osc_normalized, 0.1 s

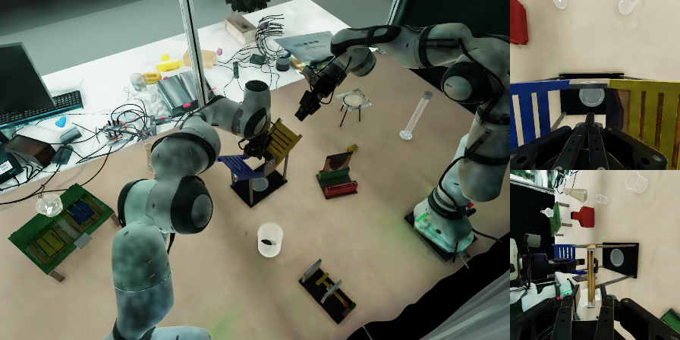R 525 -220 282, -13 81 -58, 11 -57 -82, 34. L 492 -18 192, 0 -5 -100, 18 -98 5, 0. Camera -189 381 1154, 52 -29 -80, -49 -87 0

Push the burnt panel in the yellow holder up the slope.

[0.000, 0.000, 0.000, 0.000, 0.000, 0.000, 0.23, 0.000, 0.000, 0.000, 0.000, 0.000, 0.000, 1.00]
